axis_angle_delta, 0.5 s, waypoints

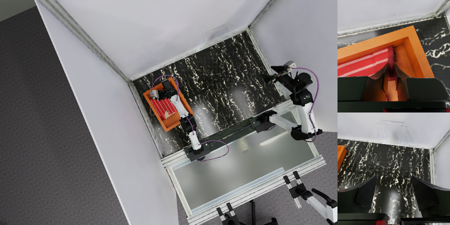R 331 -285 361, 93 19 -30, 19 -98 -3, 84. L 534 440 56, 22 80 -55, 97 -23 5, 12. Camera 289 420 1354, 7 -2 -100, -42 -91 -1

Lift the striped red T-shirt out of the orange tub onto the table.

right position: 0.0 0.0 0.0
left position: -4.8 -3.4 19.4; rotation: 0.18 -0.82 -0.55 27.2; gripper: 0.0
